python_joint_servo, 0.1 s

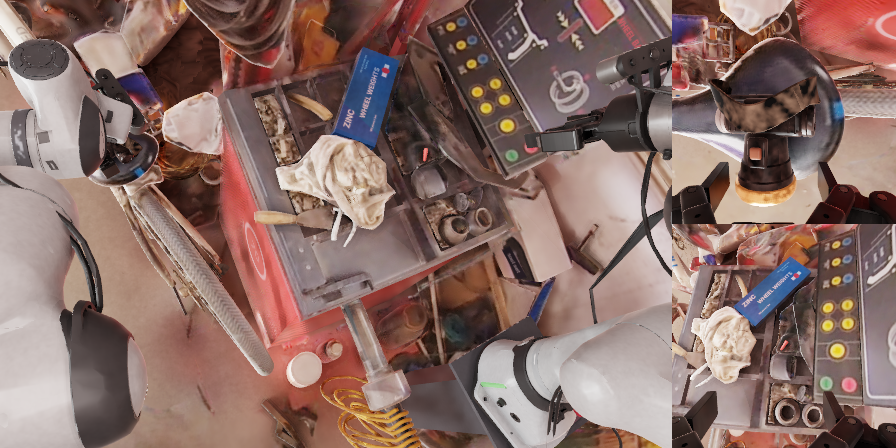R joints -3 -64 -8 -162 -3 126 -8, 349 -438 390, 48 1 -88, 0 -100 -1, 88. L joints -16 54 0 -76 1 138 61, 751 182 24, 14 -3 -99, -97 -22 -13, 76. Camera 209 153 929, 23 -35 -91, -45 -86 22
right.servo_j([-0.060, -1.116, -0.131, -2.823, -0.044, 2.198, -0.140])
right.gripper.move(0.088)
left.servo_j([-0.276, 0.947, 0.005, -1.324, 0.015, 2.415, 1.061])
left.gripper.move(0.076)

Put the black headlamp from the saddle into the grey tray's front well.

left.servo_j([-0.270, 1.007, 0.000, -1.271, 0.015, 2.448, 1.066])
left.gripper.move(0.075)
